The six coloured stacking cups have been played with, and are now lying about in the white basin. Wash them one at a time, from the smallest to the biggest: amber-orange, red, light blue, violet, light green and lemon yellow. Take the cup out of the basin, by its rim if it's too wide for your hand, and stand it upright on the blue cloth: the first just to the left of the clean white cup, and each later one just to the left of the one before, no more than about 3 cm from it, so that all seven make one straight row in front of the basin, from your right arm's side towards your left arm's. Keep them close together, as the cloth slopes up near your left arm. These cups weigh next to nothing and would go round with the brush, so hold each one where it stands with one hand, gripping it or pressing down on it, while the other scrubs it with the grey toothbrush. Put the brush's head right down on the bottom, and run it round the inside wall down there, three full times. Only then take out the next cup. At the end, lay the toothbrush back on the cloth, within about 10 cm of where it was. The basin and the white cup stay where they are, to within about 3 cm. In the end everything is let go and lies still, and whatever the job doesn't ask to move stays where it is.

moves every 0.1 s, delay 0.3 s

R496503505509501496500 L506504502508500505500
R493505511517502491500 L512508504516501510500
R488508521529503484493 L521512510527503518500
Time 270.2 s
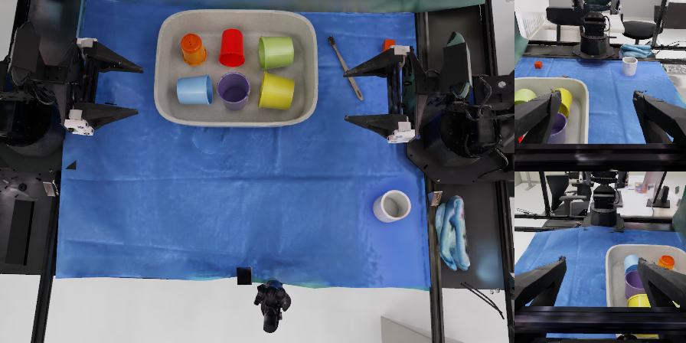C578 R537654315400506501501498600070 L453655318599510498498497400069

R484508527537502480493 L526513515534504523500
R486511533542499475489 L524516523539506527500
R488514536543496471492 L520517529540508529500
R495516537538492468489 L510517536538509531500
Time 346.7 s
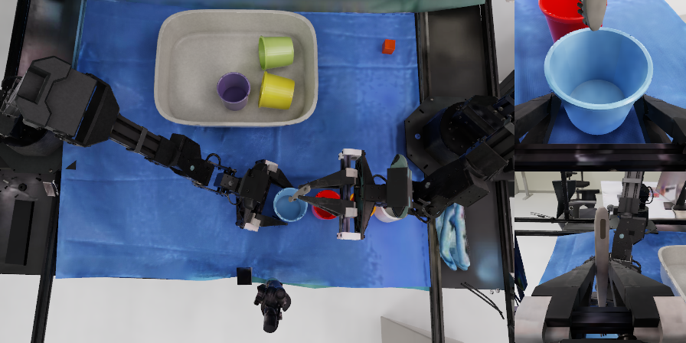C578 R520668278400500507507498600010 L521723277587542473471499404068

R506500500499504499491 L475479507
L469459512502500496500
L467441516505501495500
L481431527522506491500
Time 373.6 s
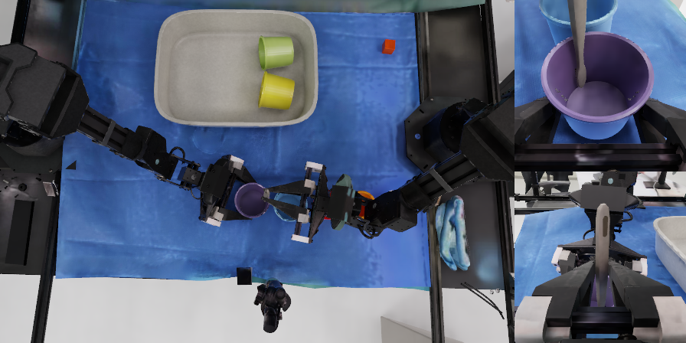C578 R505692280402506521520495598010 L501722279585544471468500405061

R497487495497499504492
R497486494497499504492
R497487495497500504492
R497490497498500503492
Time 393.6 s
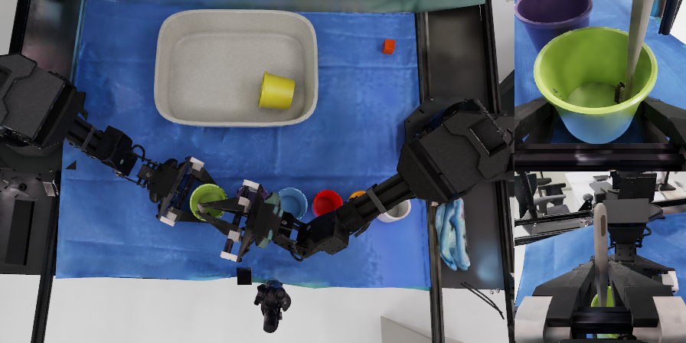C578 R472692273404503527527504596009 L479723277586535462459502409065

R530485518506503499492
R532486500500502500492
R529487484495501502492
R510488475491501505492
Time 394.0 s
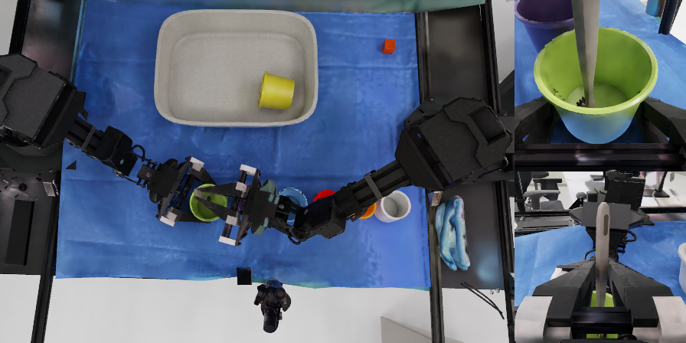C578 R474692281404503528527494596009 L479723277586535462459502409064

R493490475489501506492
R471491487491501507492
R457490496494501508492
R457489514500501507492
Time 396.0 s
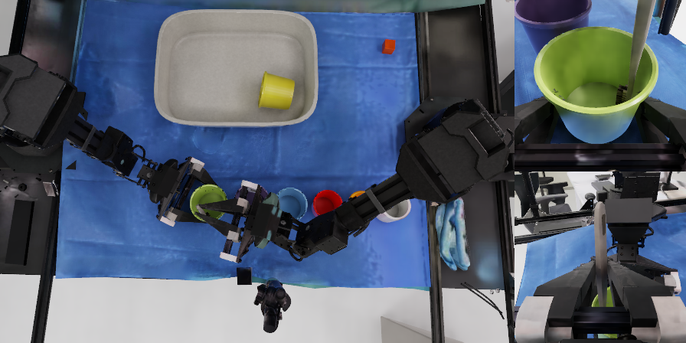C578 R471693274404503526527503596008 L479723277586535462458502409064

R533484512504502499494
R530486494498502501494
R524486478493501503494
R503488475491501506494
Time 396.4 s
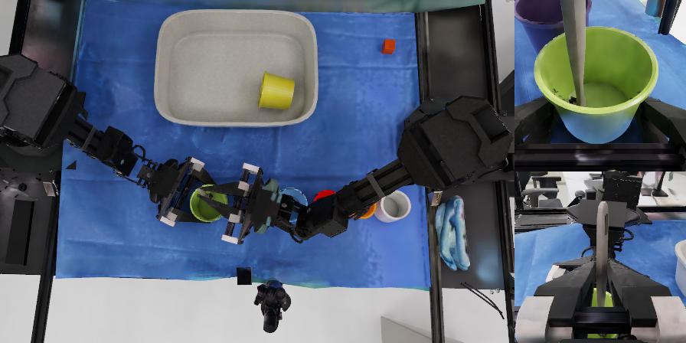C578 R475693282404504528527493596008 L479723277586535462459502409064

R484489478489501507494
R465490492492502508494
R454489503496502508494
R458488521502502506494
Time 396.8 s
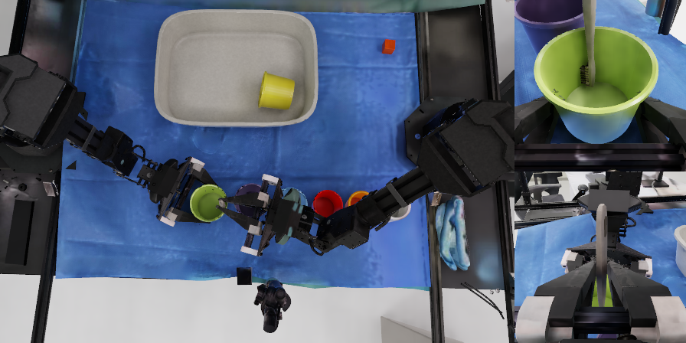C578 R482693275404506528528499596007 L479723277586535462459502409064

R466486534507502504494
R488485537510502502494
R505484536511502500494
R525484520507502500495
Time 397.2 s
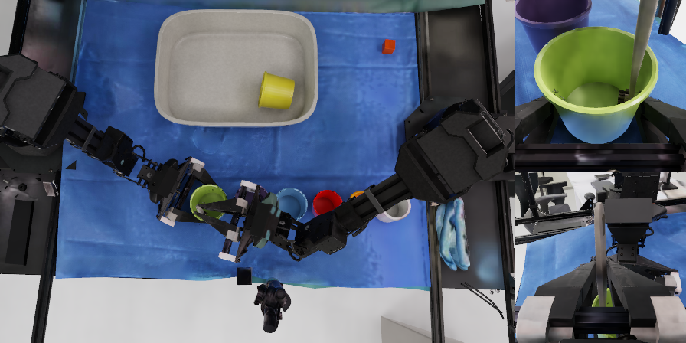C578 R471693274404503527527503596007 L479723277586535462459502409064

R534483508503502500495
R526484492497502502495
R516485477493501504495
R506485484494501505495
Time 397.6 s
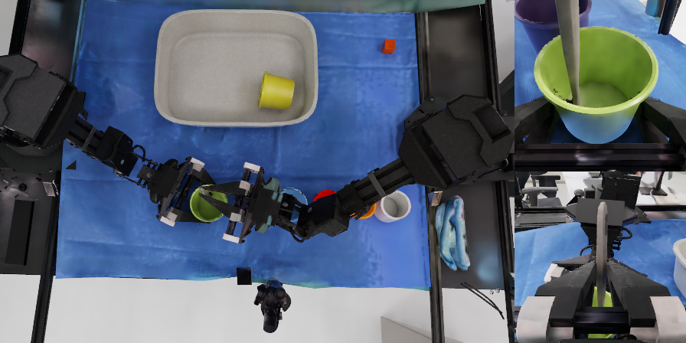C578 R476693282404504528528493596007 L479723277586535462459502409064

R499485496496501505495
R495484500498501504495
R495484501498501504495
R495485501499501504495
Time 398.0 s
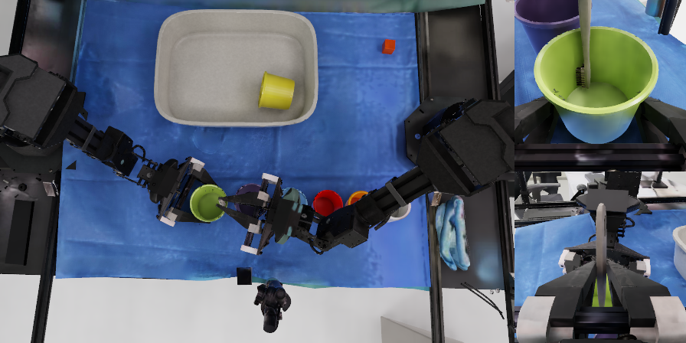C578 R483693277404506528528497596007 L479723277586535462459502409064

R494484501499501504495
R495485501499501504495
R496488502499501503495
R497493502
R498495503
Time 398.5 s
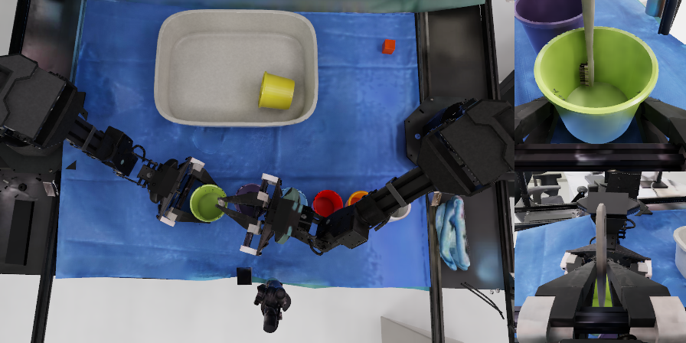C578 R482692276404506528528499596007 L479723277586535462459502409064

R499498502
R499499502
R499500502
R499500502
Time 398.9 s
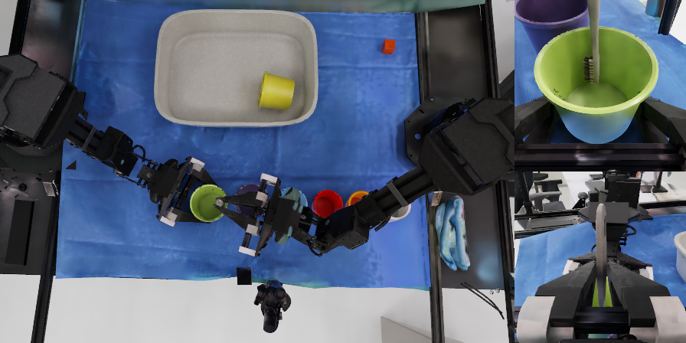C578 R482689276404504528528500596007 L479723277586535462459501409064

hold
hold
hold
R487501499501500501495
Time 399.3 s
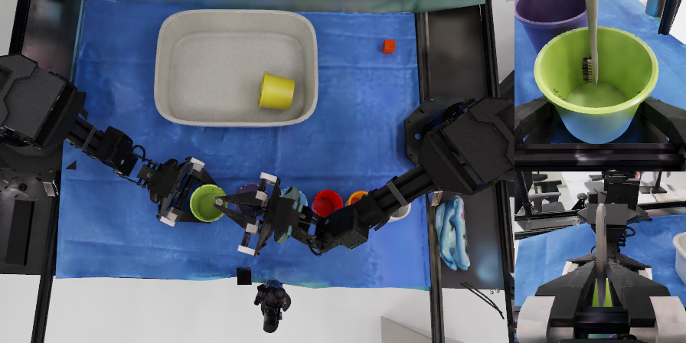C578 R481689276404504529529500596007 L479723277586535462459501409064

R475501499501500502495
R478500504
R487498510
R495486508
R498473503
R500459499 L500500500501500500514
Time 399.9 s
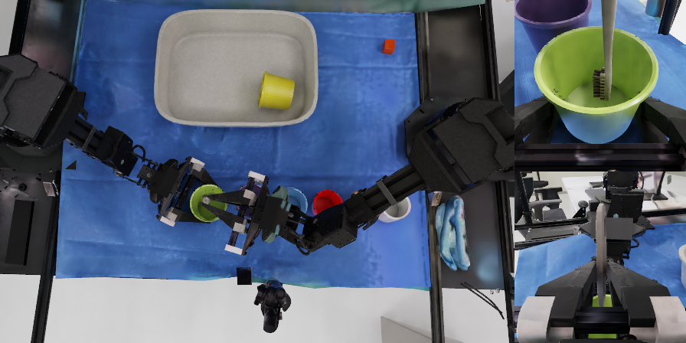C578 R475687277404501529529500596007 L479723277586535462459501409064

R500453499 L500500500501500500506
R504455499499498501495 L499500501500500501505
R509459501498496501495 L500497499
R515477502499494500495 L497496501
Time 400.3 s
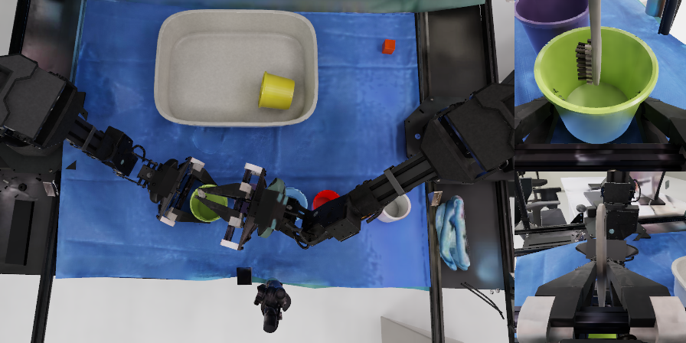C578 R474677279404502529529498596007 L479723277585535462459501409066

R520493504500492498495 L493496501
R514503503500494498495 L483492507
R507506501500497498495 L474488511
R503507500 L466469515502502497500
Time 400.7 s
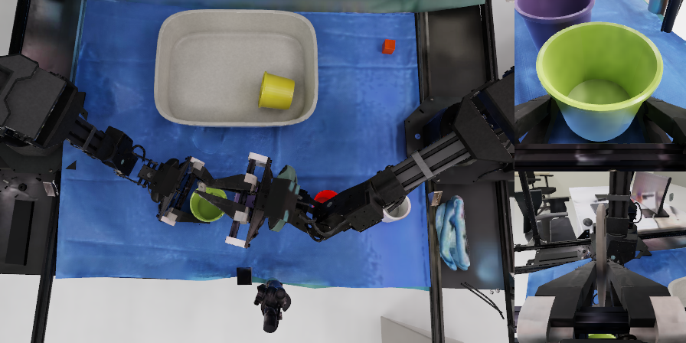C578 R477663279403500524524500597007 L479724278585536462459501409068

R502508500 L464450517503503495500
R502508500 L482451516516514486500
R502508500 L497466515529526480500
R502505500 L513468518535527474460
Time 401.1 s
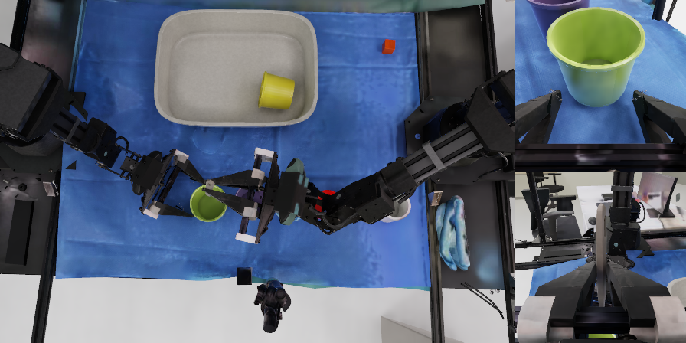C578 R480663279402500520520500598007 L469719282584538462458502409069

R501503499 L523461518534526469460
R500503499 L528442516531521464470
R500502499 L527430518529517462489
R500502499 L527431527534515462500
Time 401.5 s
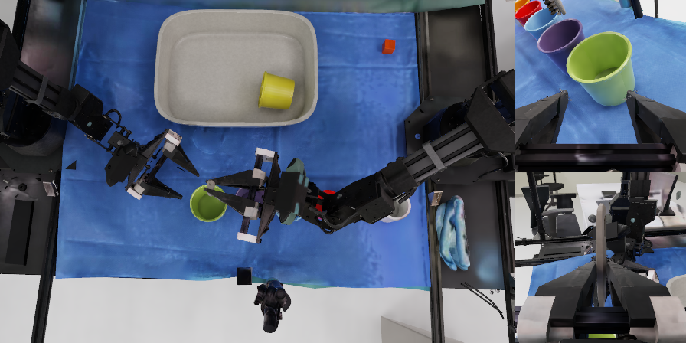C578 R480664279402501520520499598007 L467708288580534450440541432046

L527439535540514463500
L524460548546513468500
L521477556549512473500
L514496565549511481500
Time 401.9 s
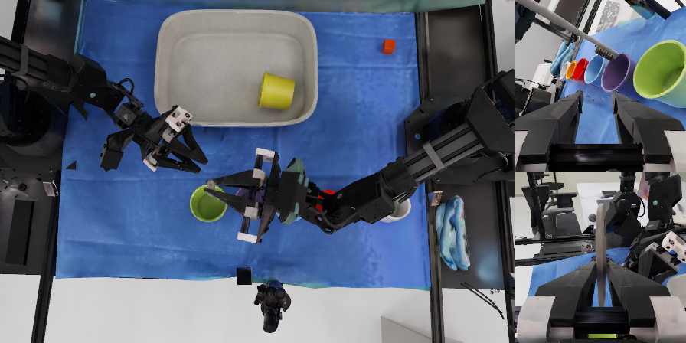C578 R480664279402501520520500598007 L476689295579522442456585472026

L509507571549511486500
L501512575547511491500
L496514576545510494500
L494512570541510496500
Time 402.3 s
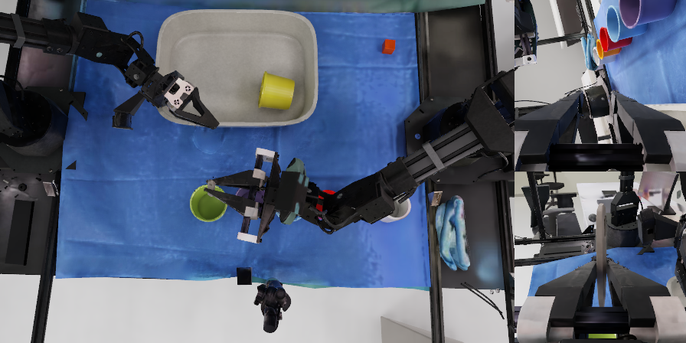C578 R480664279402501520520500598007 L482684315576533444485593533026

L495510564538509497500
L508511536523505498500
L520513510510502498500
L518507497503501498500
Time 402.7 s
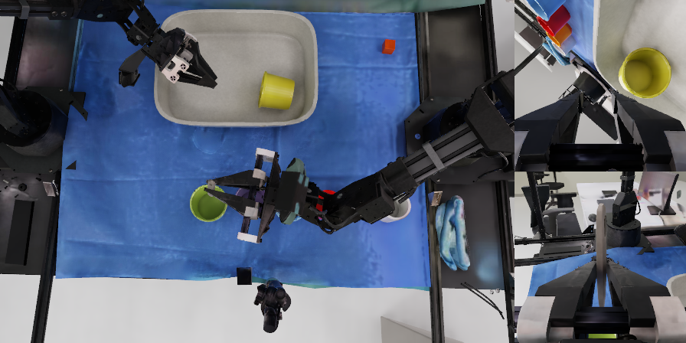C578 R480664279402502520520500598007 L480690340572554457499562578026

L513499495
L508494499
L506493501
L506493502
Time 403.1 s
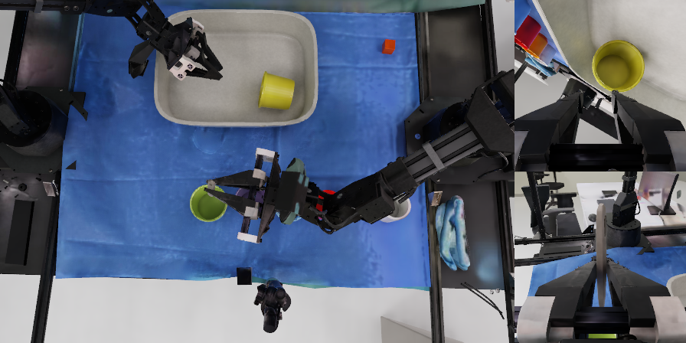C578 R480664279402501520520500598006 L483696345571560463502551586026

L506494502
L504495501
L503497500
L501498499
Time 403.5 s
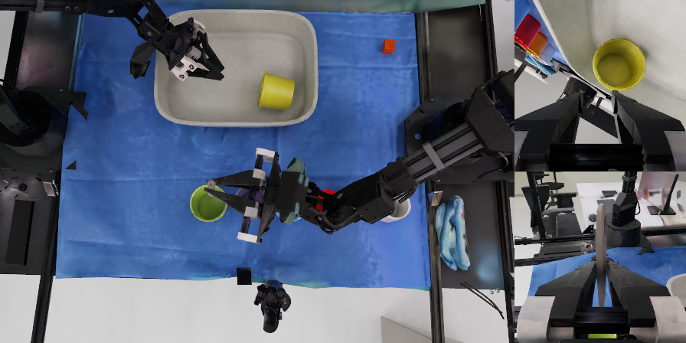C578 R480664279402501520520500598006 L484695345572559463502550586026

L501499499
hold
hold
L506503497
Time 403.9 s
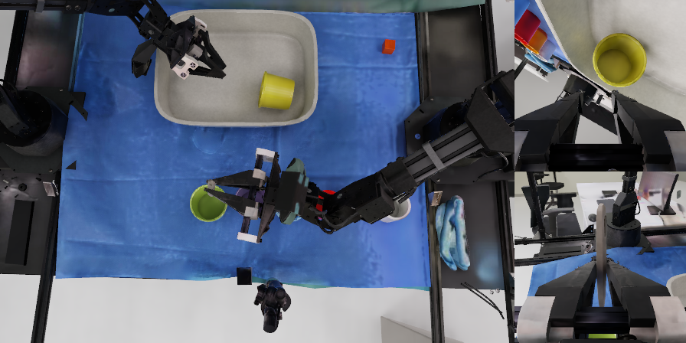C578 R480664279402502520520499598006 L485694346572559464503550586026

L511507494
L519515490500499501500
L525519488500498501500
L529522486500497500500
L532524485500497500500
L532524485
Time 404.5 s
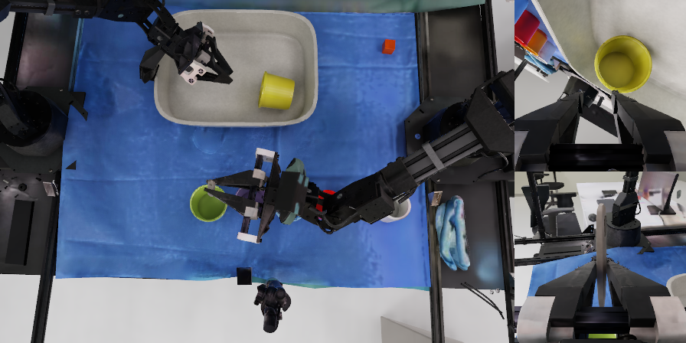C578 R480664279402502520520499598006 L489697343572559463502551586026

L532524486
L526519490
L519515494
L512508497
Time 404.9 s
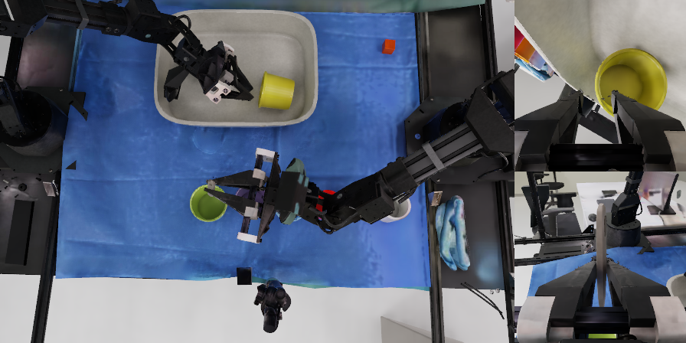C578 R480664279402502520520499598006 L500706337573559465501550586026

L507504499
L504501500
hold
hold
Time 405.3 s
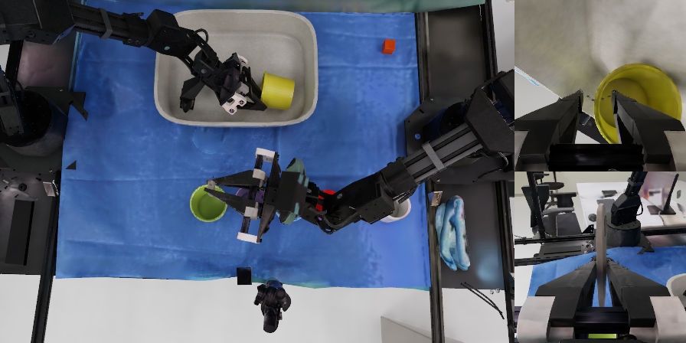C578 R480665279402502520520499598006 L507712335573559465500551586026

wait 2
L500499501
L500498500501500500474
L499499501500499500474
L500498500501500500487
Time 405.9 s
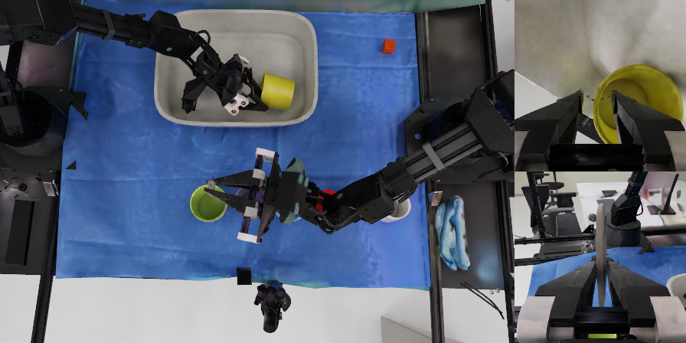C578 R480665279402502520520499598006 L507712335573559466500550586026

hold
hold
hold
hold
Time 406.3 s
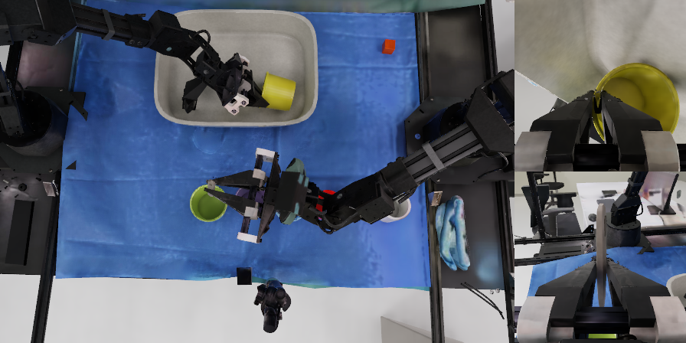C578 R480665279402502520520499598006 L507712335573559466500550587004

hold
hold
hold
hold
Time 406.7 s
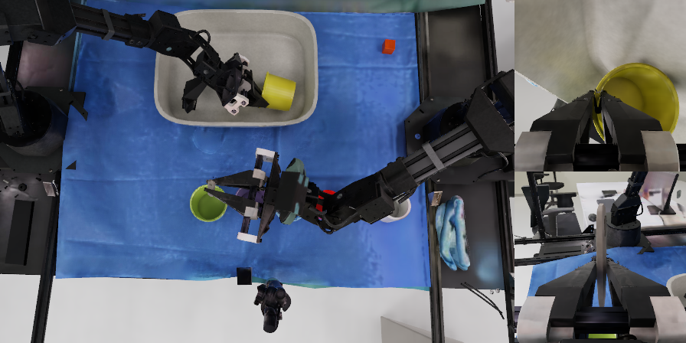C578 R480665279402502520520499598006 L507712335573559466500549587004

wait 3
L499495499
L499489499
L500468500
L501450500
L501431499499499497498
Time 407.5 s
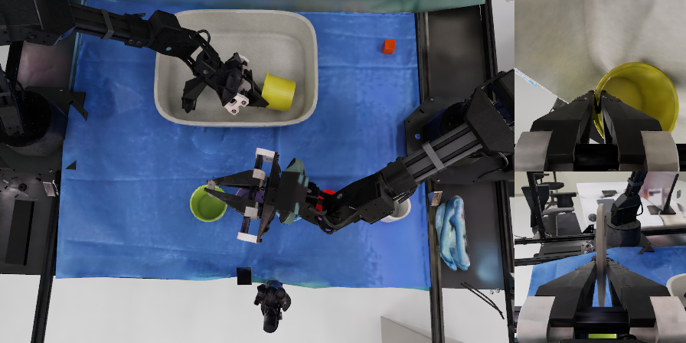C578 R480665279402502520520499598006 L507711335573560466499550587003

L500421496498497497498
L485438479484484498498
L472459463471470500498
L463473461462462501498
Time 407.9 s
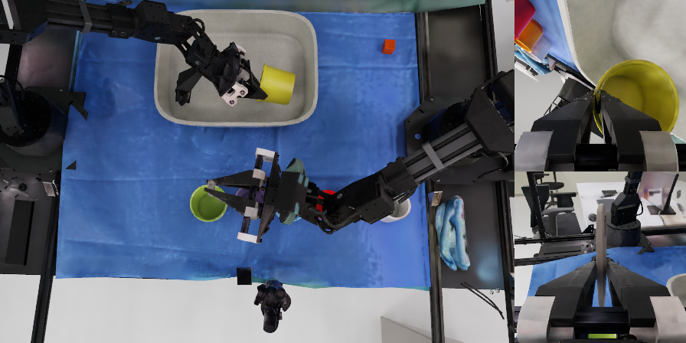C578 R480665279402502520520499598006 L506696334572560466495553585003

L462476468459460501498
L464474482457459501498
L467472489455459501498
L470480489452462504498
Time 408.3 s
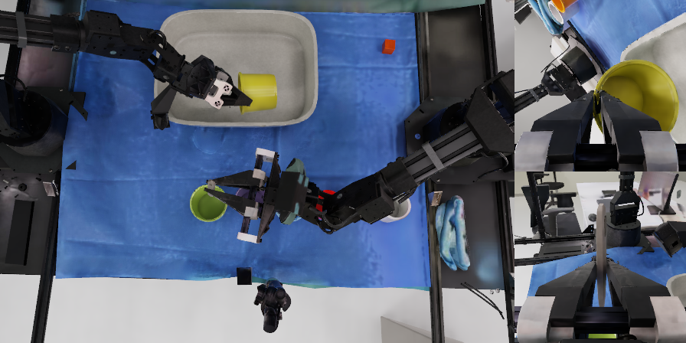C578 R480665279402502520520499598006 L497680322583550475469578555003

L471489487450465507498
L471509482452468512498
L469526477454470516498
L475527476463477517498
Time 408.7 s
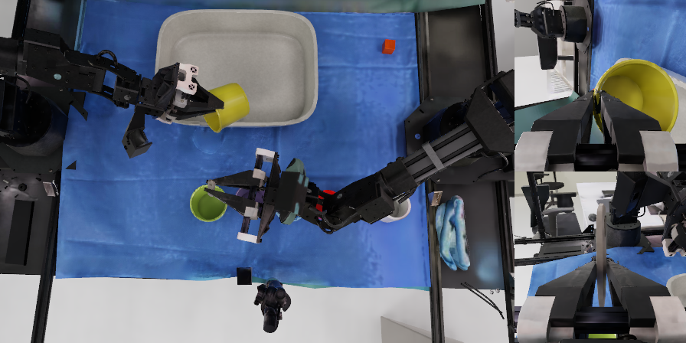C578 R480665279402502520520499598006 L485671317590544493456589486003

L480520476473486517498
L479517471469487521498
L486511475474490516498
L478516465472489520498
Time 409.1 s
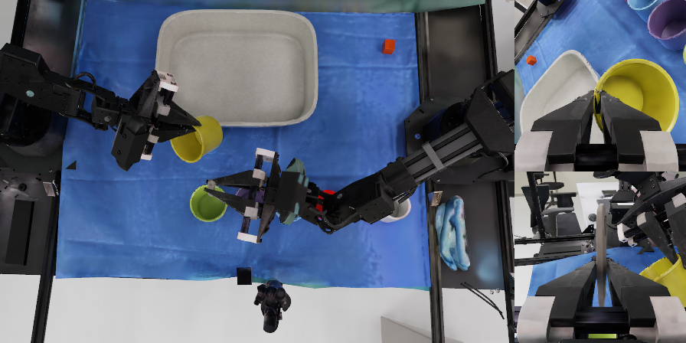C578 R480665279402502520520499598006 L474677309582557497457558430003

L469525456470487526498
L465539454473488530498
L466550459478490529498
L484555477488494519498
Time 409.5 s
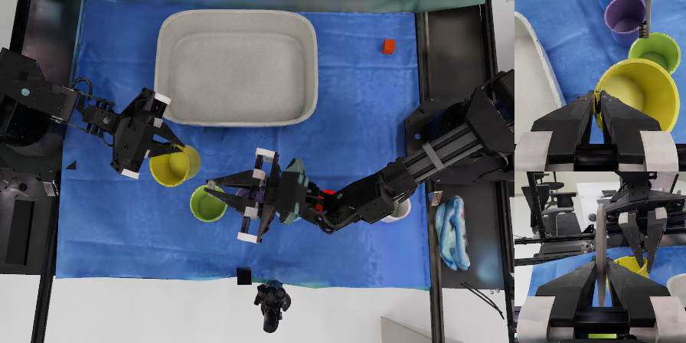C578 R480665279402502520520499598006 L464684299566574487461519410003

L499556491495497510498
L507541499500499503498
L507529502
L504516503
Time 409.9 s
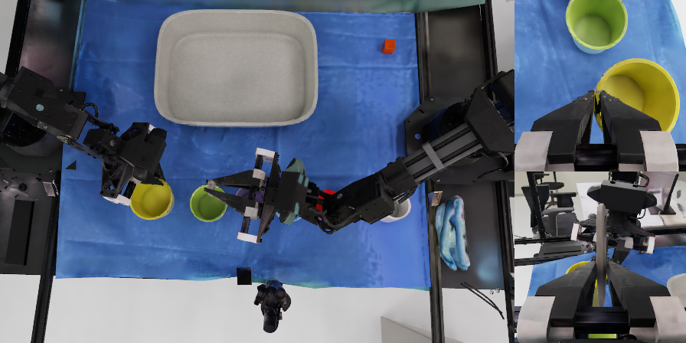C578 R480665279402502520520499598006 L454699287546585474470487405003

L502510503
L502507503
L502507503
L501507503
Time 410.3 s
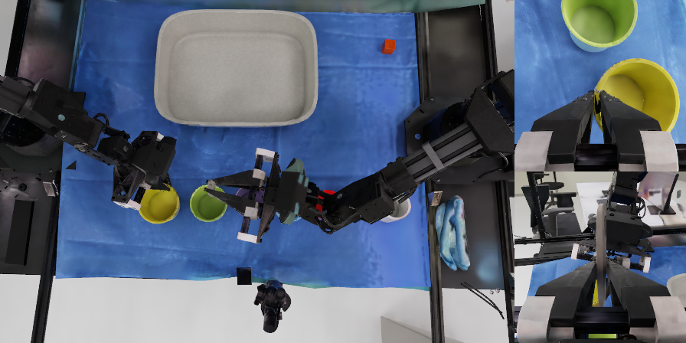C578 R480665279402502520520499598006 L455707286545585474472486405003

L502504503
L501502502
L501501501
hold
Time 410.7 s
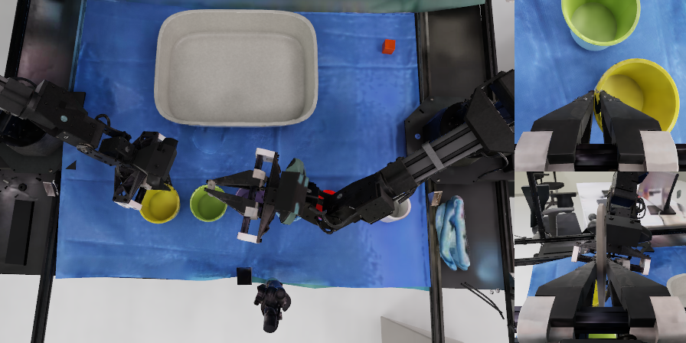C578 R480665279402502520520499598006 L455708286544586474471486405003

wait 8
L501502501499500499498
L502505502498499498498
L501509503498498499498
L500511503498498499498
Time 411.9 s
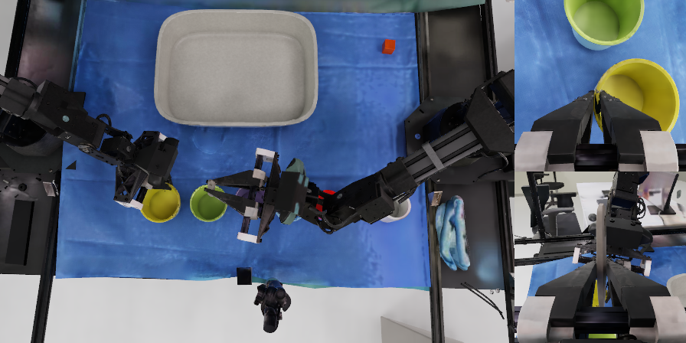C578 R480665279402502520520499598006 L456709287544586474471487405003

L499509503
L498508503498497501498
L497505502
L497504501
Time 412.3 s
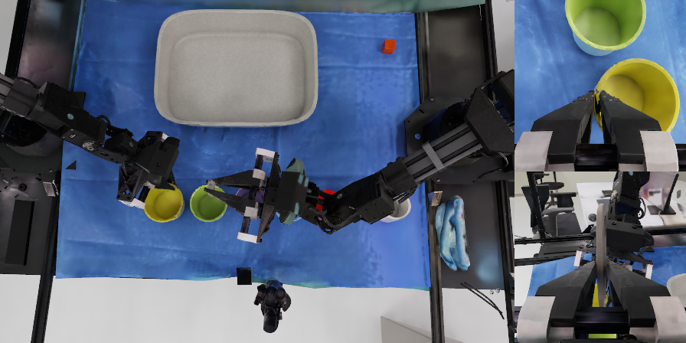C578 R480665279402502520520499598006 L457710287547584473470486406003

L496503501500499501522
L496502501500500501522
L496502501500500501515
L496502501
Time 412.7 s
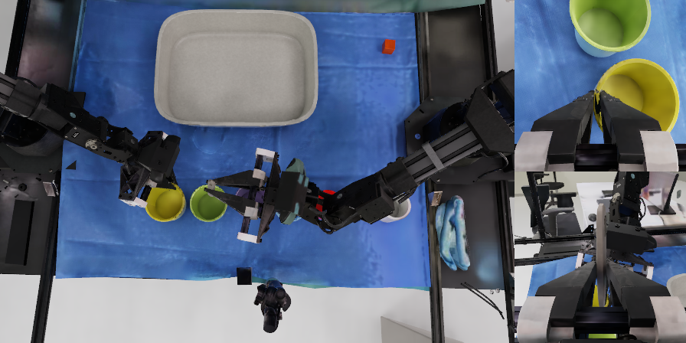C578 R480665279402502520520499598006 L457711287548583472472485405006

L495499502
L495494501
L493480504500500499540
L492467505500500497540
